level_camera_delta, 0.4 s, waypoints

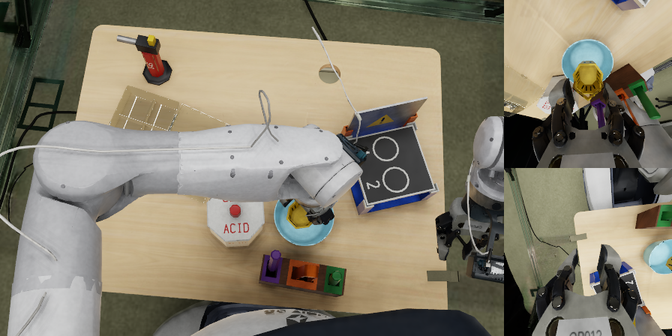R 347 877 115, -9 87 -48, -98 0 18, 36. L 100 918 200, 3 100 -3, 68 -5 -73, 54. Camera 1030, 0 96 29, 100 0 0

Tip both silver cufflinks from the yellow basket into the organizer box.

R500500500500500500501 L506538499500500503460
